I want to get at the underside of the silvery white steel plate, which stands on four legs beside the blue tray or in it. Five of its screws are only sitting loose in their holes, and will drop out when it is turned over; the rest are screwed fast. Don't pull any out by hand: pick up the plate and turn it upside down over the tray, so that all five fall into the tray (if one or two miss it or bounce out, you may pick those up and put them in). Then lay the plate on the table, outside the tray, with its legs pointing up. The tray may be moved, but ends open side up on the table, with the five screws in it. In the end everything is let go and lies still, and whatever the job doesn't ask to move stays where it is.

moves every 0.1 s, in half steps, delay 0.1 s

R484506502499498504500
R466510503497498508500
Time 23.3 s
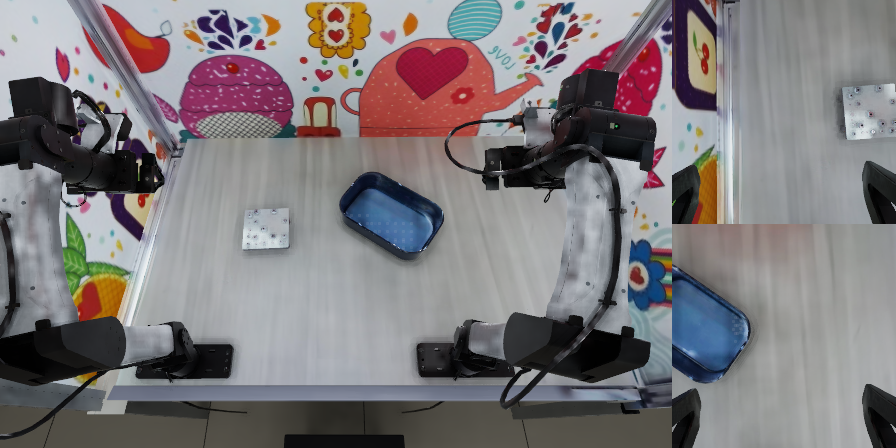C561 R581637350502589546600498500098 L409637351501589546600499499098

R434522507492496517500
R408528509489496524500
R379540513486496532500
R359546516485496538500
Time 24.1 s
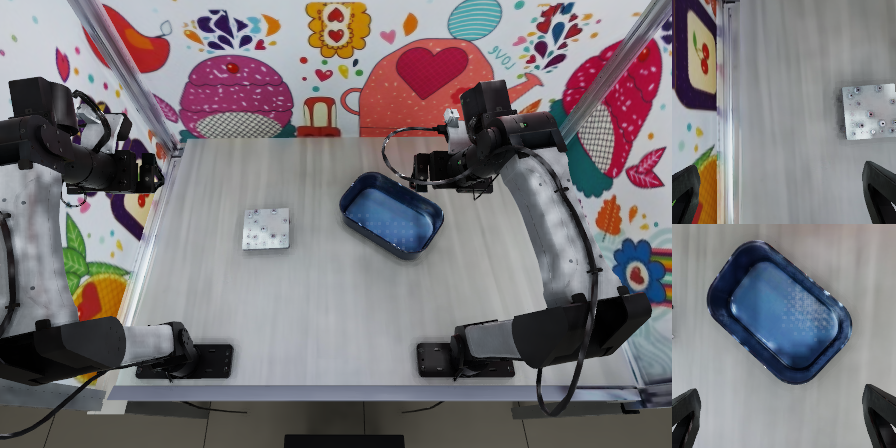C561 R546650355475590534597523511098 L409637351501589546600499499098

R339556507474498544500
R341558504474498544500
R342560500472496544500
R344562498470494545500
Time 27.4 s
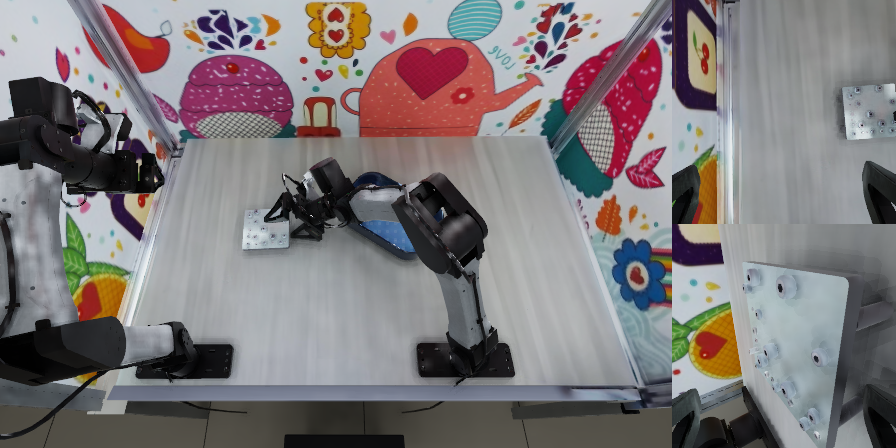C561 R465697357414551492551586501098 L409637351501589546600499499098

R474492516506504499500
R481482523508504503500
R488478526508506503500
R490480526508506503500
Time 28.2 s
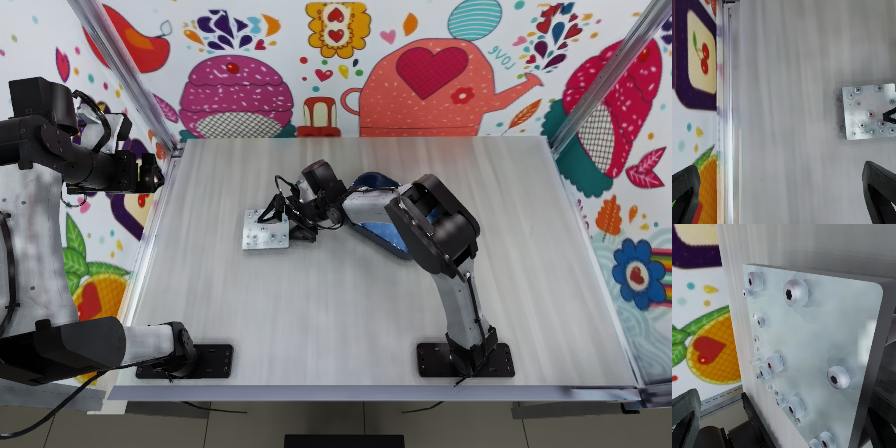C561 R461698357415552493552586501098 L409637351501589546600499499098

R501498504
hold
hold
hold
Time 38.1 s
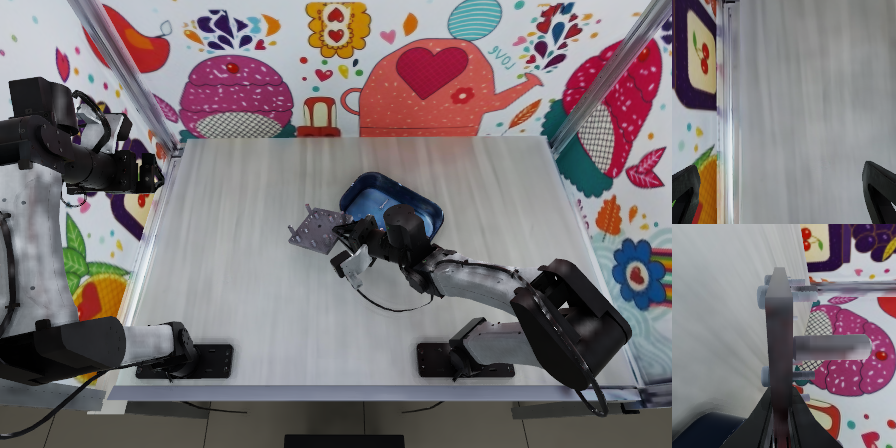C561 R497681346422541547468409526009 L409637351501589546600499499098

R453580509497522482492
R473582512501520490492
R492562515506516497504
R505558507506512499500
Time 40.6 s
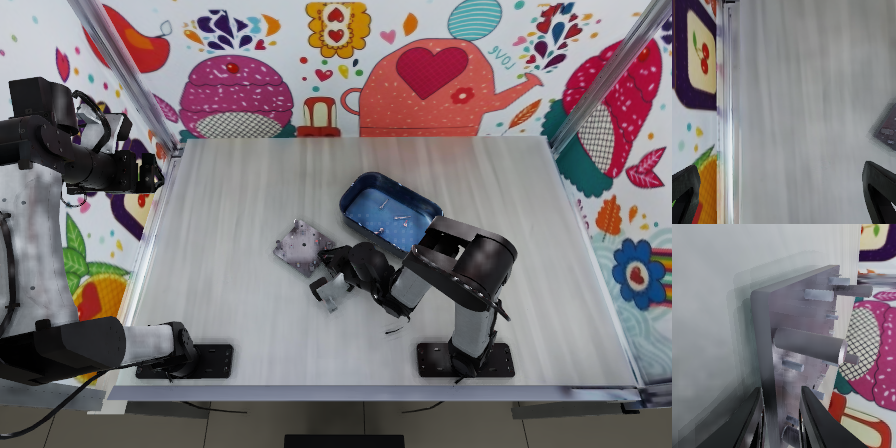C561 R492708342430547554463412529024 L409637351501589546600499499098

R536466473498500498507
R528428482500500500509
R511392494505500503506
R497366507510500511505
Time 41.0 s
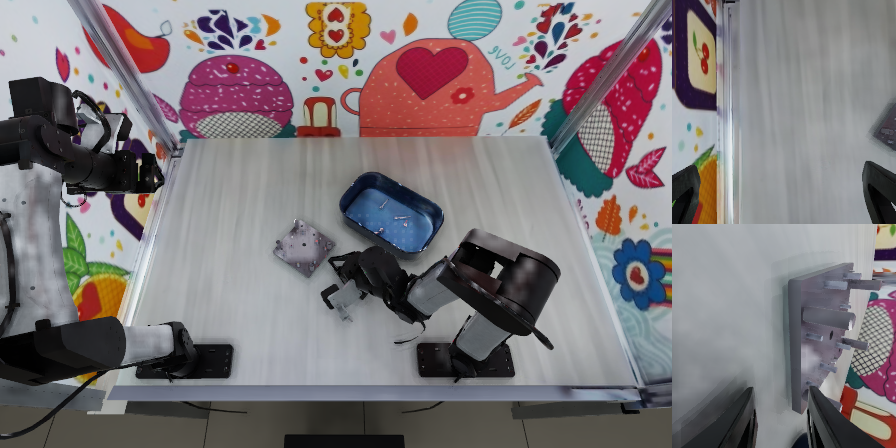C561 R500707335435557550456418535034 L409637351501589546600499499098

R475340522517500522500
R460354534522500527500
R462384534522500527500
R471418524517500520500
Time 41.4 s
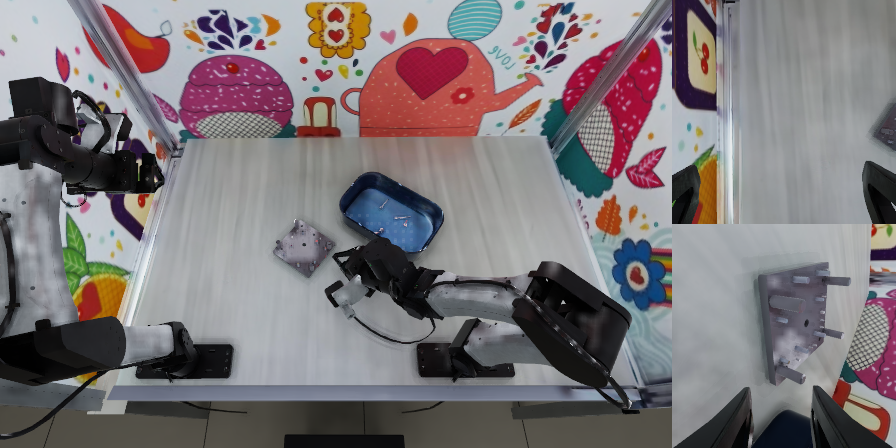C561 R502697334436558550454419537037 L409637351501589546600499499098

R475428522515500518500
R475426524515500518500
R473424524517500520500
R477436520514500516500
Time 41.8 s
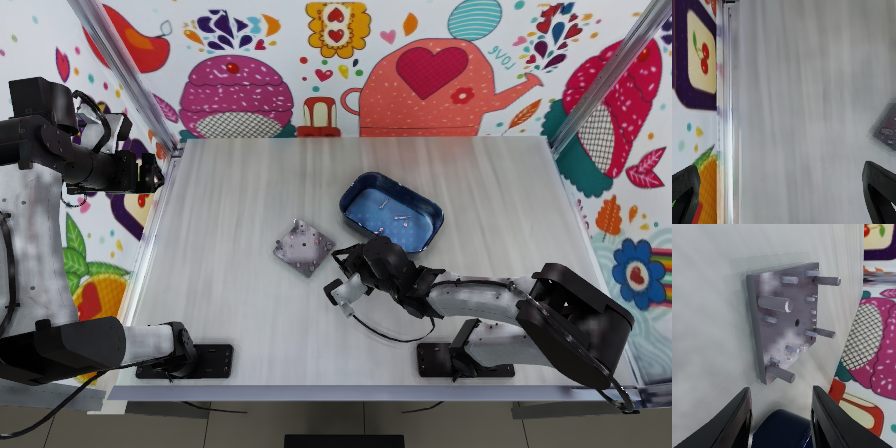C561 R500693335434555551457417535037 L409637351501589546600499499098

R486460512509500509500
R495482507
R499492504
R500496502
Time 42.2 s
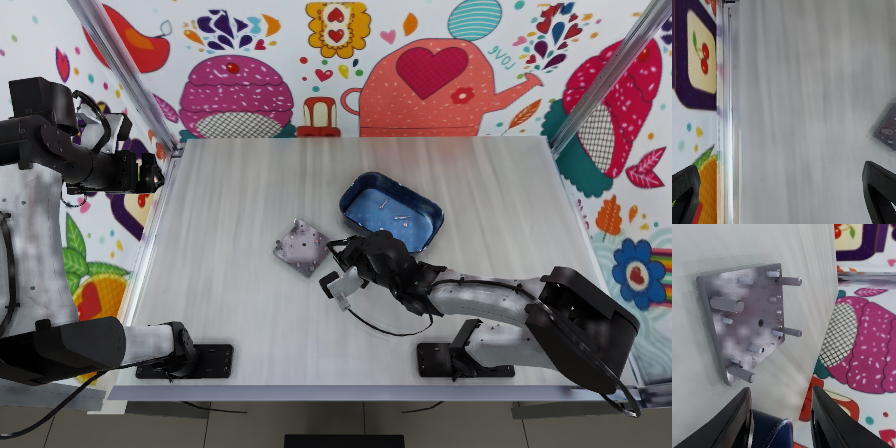C561 R498687337431550553461413531037 L409637351501589546600499499098

hold
hold
hold
hold
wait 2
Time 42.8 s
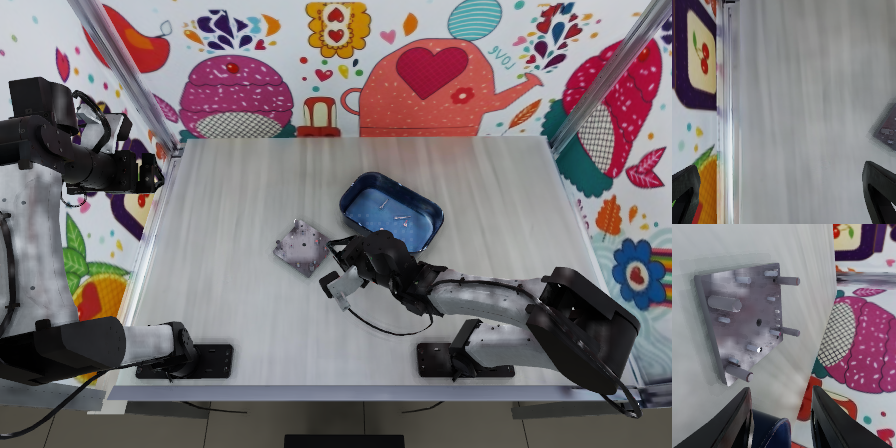C561 R498687337431549553461413530037 L409637351501589546600499499098

hold
hold
hold
hold
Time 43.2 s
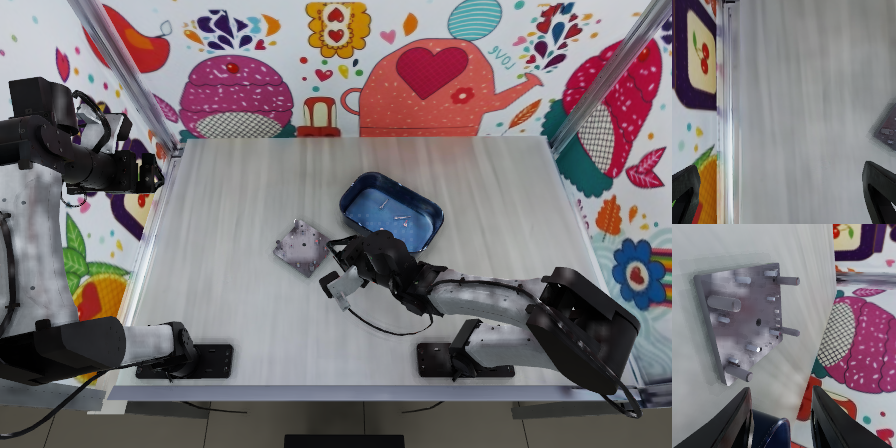C561 R498687337431549553461413530037 L409637351501589546600499499098

hold
hold
hold
hold
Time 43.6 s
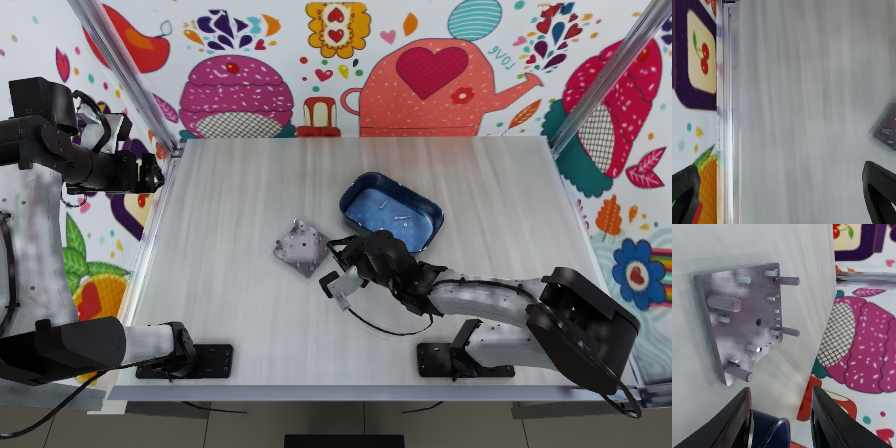C561 R498687337431549553461413530037 L409637351501589546600499499098

hold
hold
hold
hold
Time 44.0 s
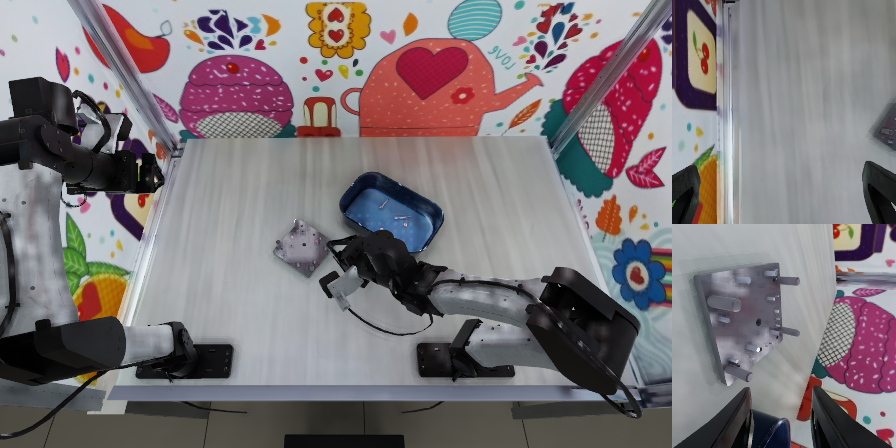C561 R498687337431549553461413530037 L409637351501589546600499499098

done
